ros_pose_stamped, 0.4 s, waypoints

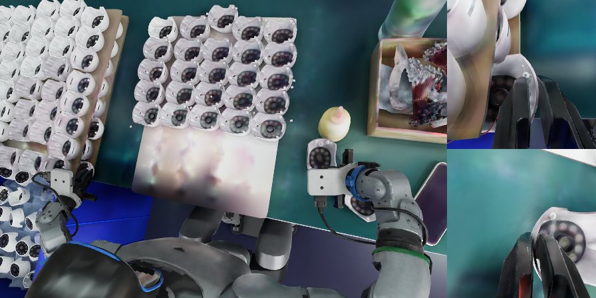R 231 -213 31, 10 59 -80, 96 15 23, 6. L 142 391 39, 76 13 -64, 0 -98 -20, 8. Camera 168 -186 709, 12 29 -95, 17 -95 -27
right_pose: {position: {x: 0.2314, y: -0.2132, z: 0.0306}, orientation: {x: -0.591, y: -0.742, z: -0.278, w: 0.152}}
right_gripper: {position: 0.0059}
left_pose: {position: {x: 0.1420, y: 0.3909, z: 0.0394}, orientation: {x: -0.904, y: 0.041, z: -0.416, w: 0.090}}
left_gripper: {position: 0.0075}

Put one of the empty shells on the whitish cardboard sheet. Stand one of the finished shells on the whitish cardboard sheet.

right_pose: {position: {x: 0.2292, y: -0.2073, z: 0.0504}, orientation: {x: -0.593, y: -0.742, z: -0.274, w: 0.152}}
right_gripper: {position: 0.0000}
left_pose: {position: {x: 0.1424, y: 0.3724, z: 0.0399}, orientation: {x: -0.903, y: 0.042, z: -0.420, w: 0.085}}
left_gripper: {position: 0.0000}
